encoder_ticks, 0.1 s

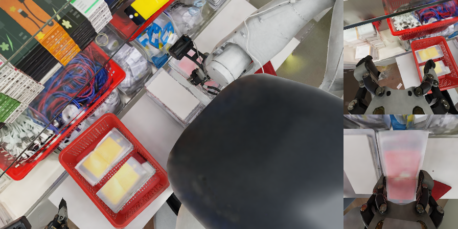R joints 28 -36 -63 -125 47 45 -4, 329 -255 81, 34 0 -94, 1 -100 0, 81. L joints 109 -79 -121 -134 51 -29 -60, 359 334 224, 79 -25 -56, -29 -96 1, 120. Camera 169 49 1100, 13 -14 -98, -74 -67 0
2368,1633,1335,622,2580,2561,2005,81,3288,1145,673,528,2624,1717,1364,120

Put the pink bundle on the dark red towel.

2413,1665,1280,625,2532,2530,2038,40,3288,1145,673,528,2624,1717,1364,120
